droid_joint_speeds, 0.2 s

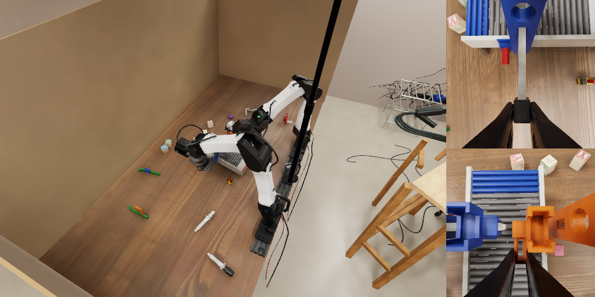R joints 47 94 58 -27 30 44, 316 -37 111, 63 -5 -78, -8 -100 0, 13. L joints -2 105 78 -54 29 92, 363 155 120, 12 -50 -86, -98 7 -18, 16. Camera -65 832 1046, 31 -62 -72, -90 -44 0

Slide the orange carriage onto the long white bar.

[-0.01, 0.01, 0.00, 0.01, 0.00, 0.00, 1.00, 0.00, 0.00, 0.00, 0.00, 0.00, 0.00, 1.00]
